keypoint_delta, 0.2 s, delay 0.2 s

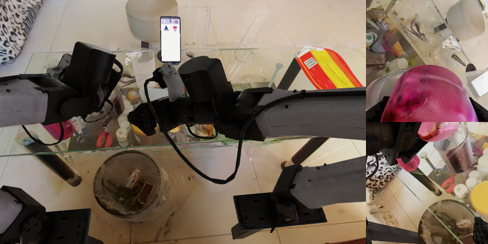R -74 418 308, -82 49 30, 55 49 68, 94. L -204 435 421, -14 58 80, 55 -62 55, 67. Camera 572, 3 83 56, 100 -3 0

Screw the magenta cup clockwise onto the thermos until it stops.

R500500500498498497503502503 L504506509458563451512503482
